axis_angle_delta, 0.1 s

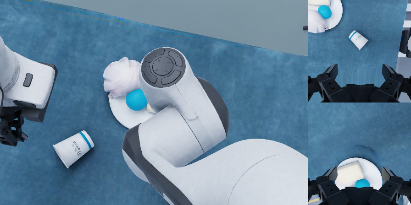R 446 -14 169, 15 -8 -99, -88 45 -17, 85. L 336 259 319, 1 1 -100, -100 0 -1, 85. Camera 141 -24 1003, 36 7 -93, 18 -98 0

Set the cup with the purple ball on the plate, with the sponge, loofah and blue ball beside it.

right position: 2.3 4.1 -3.3; rotation: 0.11 -0.08 -0.99 4.5
